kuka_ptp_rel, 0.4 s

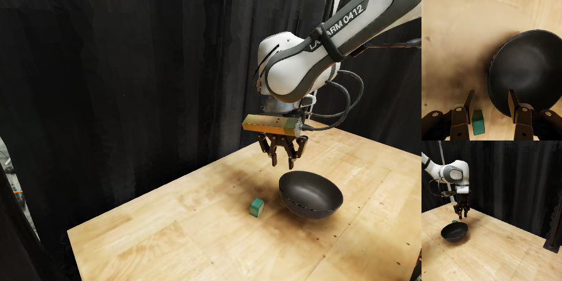R joints 22 29 -14 -108 3 123 80, 570 79 113, -21 -10 -97, -94 -27 23, 47. Camera 262 568 481, 71 -52 -48, -58 -82 2

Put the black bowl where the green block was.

PTP_REL {A1 -0.60, A2 0.34, A3 0.11, A4 0.27, A5 0.36, A6 -0.08, A7 -0.53}
GRIP(46.5)
